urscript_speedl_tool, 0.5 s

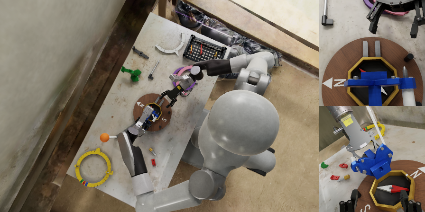R 30 1300 201, -75 22 -62, -51 41 76, 69. L -86 1324 87, 25 89 39, 84 -1 -54, 18. Camera 1434, 0 99 13, 100 0 0

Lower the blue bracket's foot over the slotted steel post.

speedl(in_tool([0.000, 0.000, 0.000, 0.00, 0.00, 0.00]), a=5) # right
rq_move(0) # right
speedl(in_tool([-0.007, 0.000, 0.011, 0.00, 0.00, 0.00]), a=5) # left
rq_move(255) # left
